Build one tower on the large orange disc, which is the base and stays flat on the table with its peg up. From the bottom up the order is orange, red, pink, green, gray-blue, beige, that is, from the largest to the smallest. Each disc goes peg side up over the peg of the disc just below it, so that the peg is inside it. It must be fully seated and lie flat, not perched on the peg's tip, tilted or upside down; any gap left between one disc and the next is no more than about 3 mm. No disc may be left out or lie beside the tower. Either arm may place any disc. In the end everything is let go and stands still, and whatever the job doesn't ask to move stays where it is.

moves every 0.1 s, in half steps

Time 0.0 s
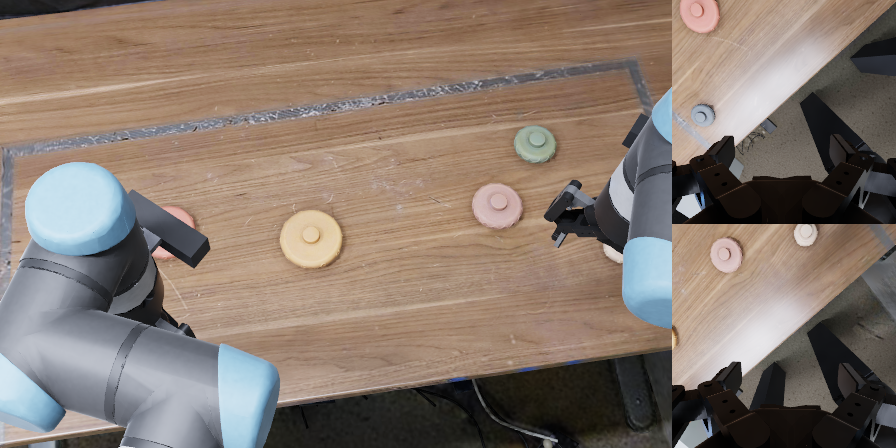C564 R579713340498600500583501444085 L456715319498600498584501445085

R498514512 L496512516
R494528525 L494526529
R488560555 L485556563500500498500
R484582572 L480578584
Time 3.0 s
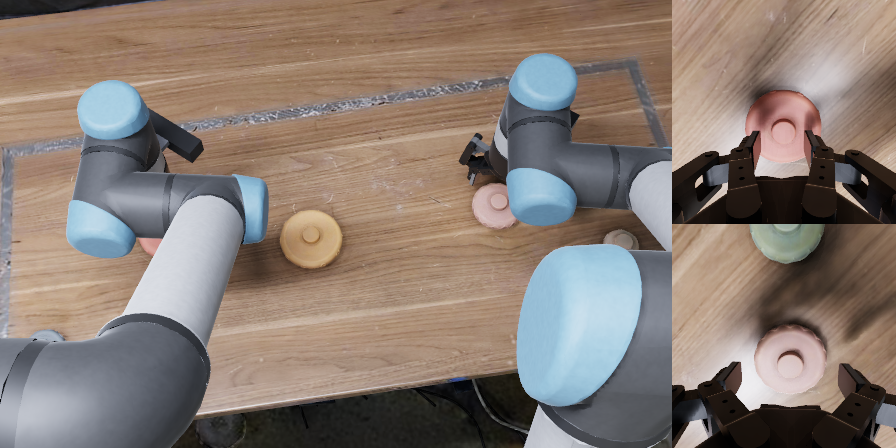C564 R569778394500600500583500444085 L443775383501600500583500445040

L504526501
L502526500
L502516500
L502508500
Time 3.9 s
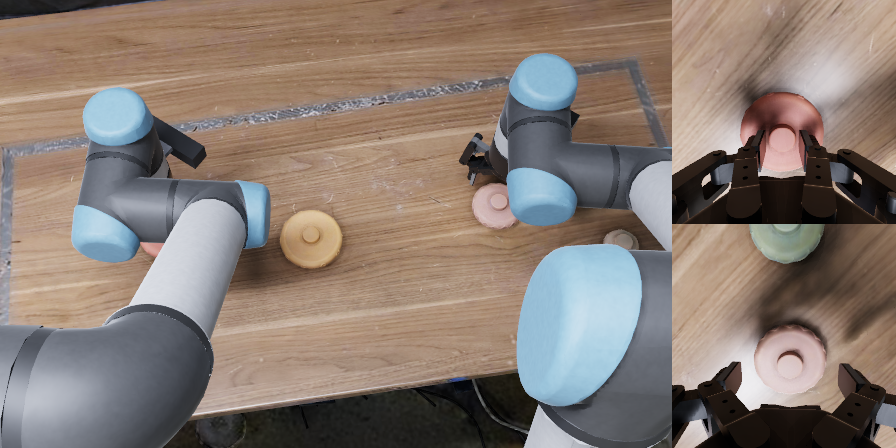C564 R569778394500600500583500444085 L443779383501600500583499445030

L502498502500500500469
L500494502500500500470
L500492500500500500475
L508476501500500500475
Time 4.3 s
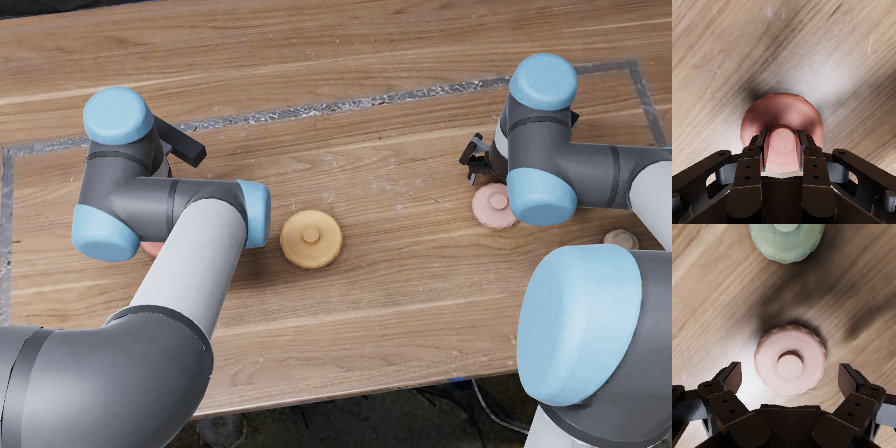C564 R569778394500600500583500444085 L443778382501600500583499445025

L516460500500500500475
L563448501
L603448501
L645454501
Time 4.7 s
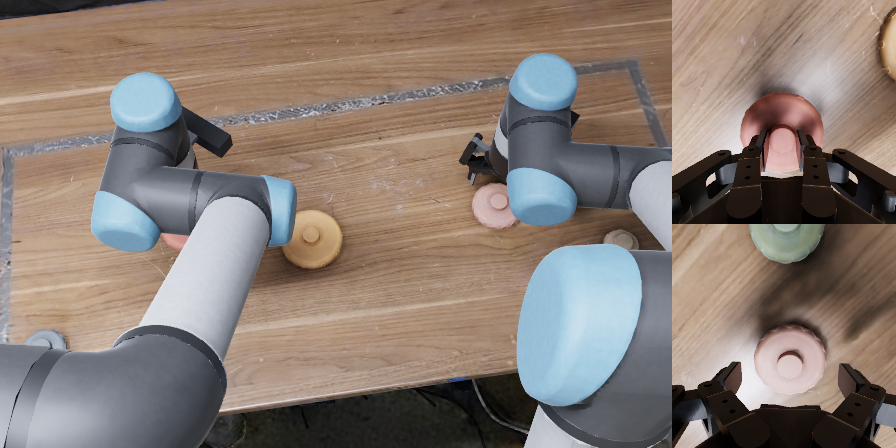C564 R569778394500600500583500444085 L456771382500600499583499445025

L658462498
L666470496
L662472495
L640480498
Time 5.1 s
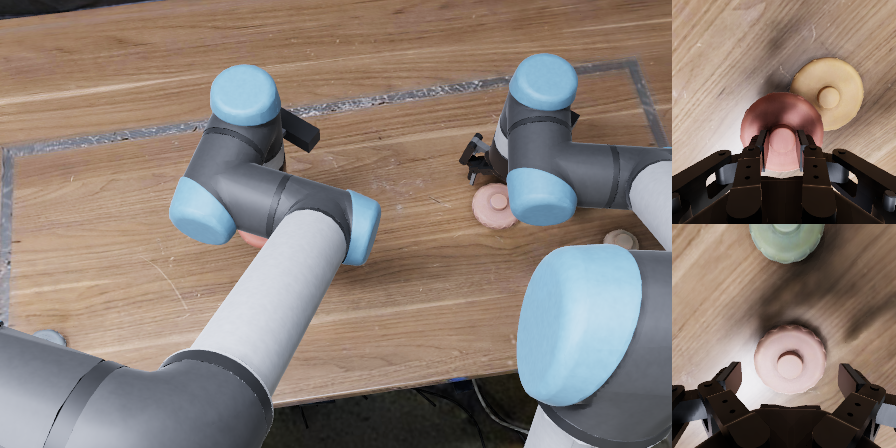C564 R569778394500600500583500444085 L485766381500600499583499445025

L621486501
L577502501
L546514501
L512520498
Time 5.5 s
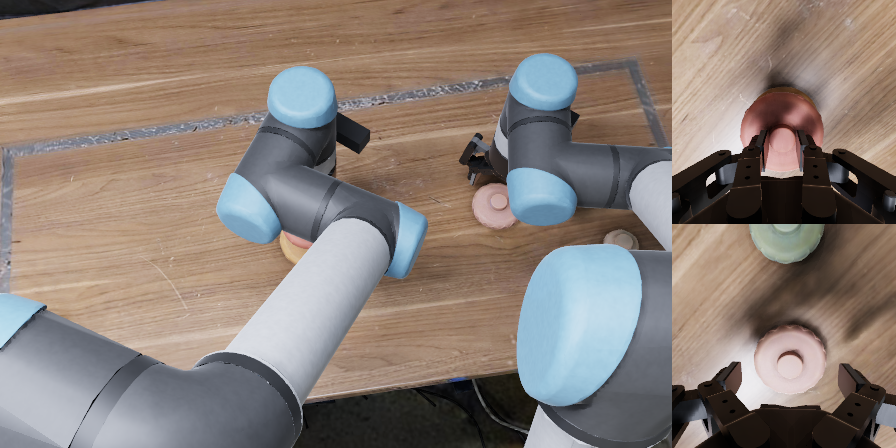C564 R569777394500600500583500444085 L498767381500600500583500445025

L505520495
L497518492
L497516492
L499510496
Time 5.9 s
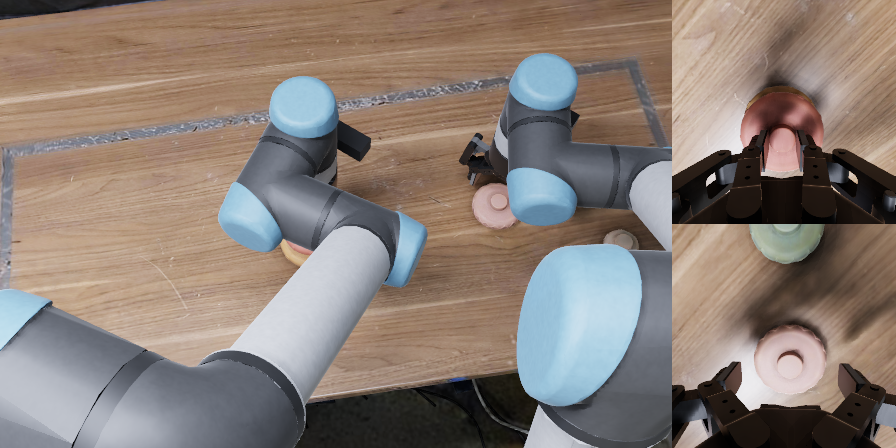C564 R569777394500600500583500444085 L498770380501600500583500445025

L498506498
hold
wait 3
L500504500
L498506500
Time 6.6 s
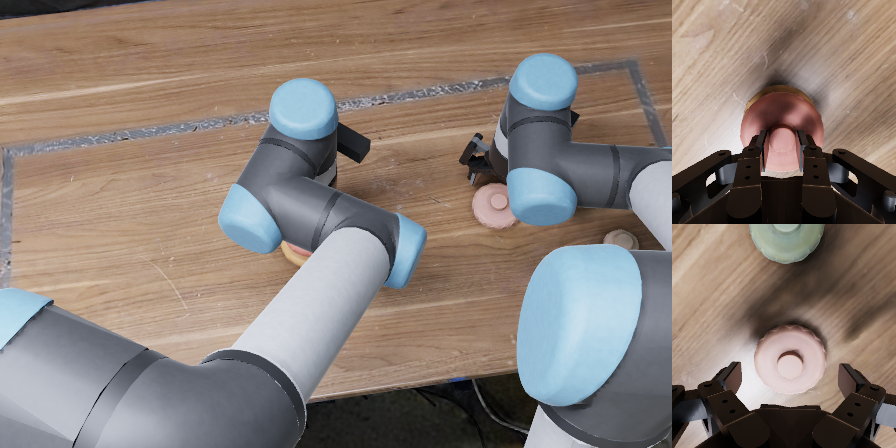C564 R569777394500600500583500444085 L498770380500600500583500445025

L498506502
L498506500
L498506500
L498506502
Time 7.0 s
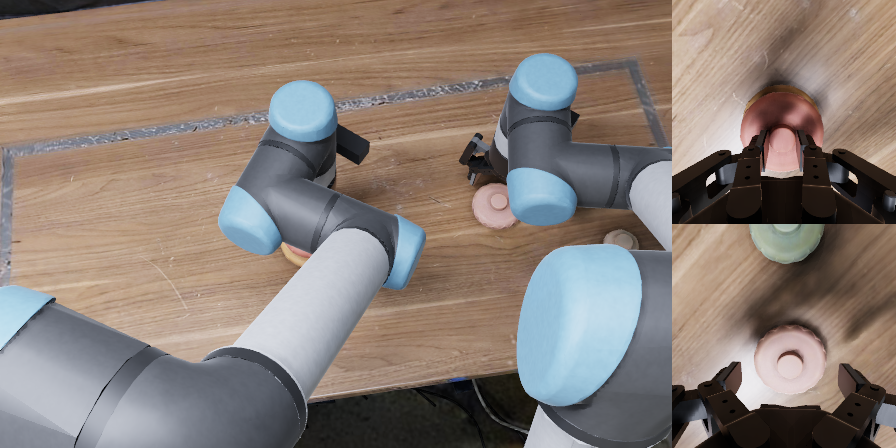C564 R569777394500600500583500444085 L498771380500600500583500445025

L498506502
L498504500
L498502500
L498504500
L500506500
